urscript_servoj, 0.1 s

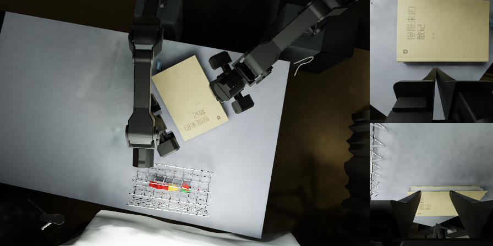R joints 9 136 123 -86 -15 60, 412 -142 71, -19 23 -96, -79 -62 1, 61. L joints -39 95 62 -38 5 12, 271 15 65, 20 -27 -94, -78 -62 1, 0. Camera 460 -75 1239, -5 0 -100, -20 98 1
servoj([0.1518, 2.3670, 2.1477, -1.5071, -0.2531, 1.0390]) # right
rq_move(76) # right
servoj([-0.6740, 1.6579, 1.0760, -0.6560, 0.0821, 0.2101]) # left
rq_move(255) # left

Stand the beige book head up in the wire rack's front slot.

servoj([0.1538, 2.3462, 2.0686, -1.4424, -0.2480, 1.0411]) # right
rq_move(77) # right
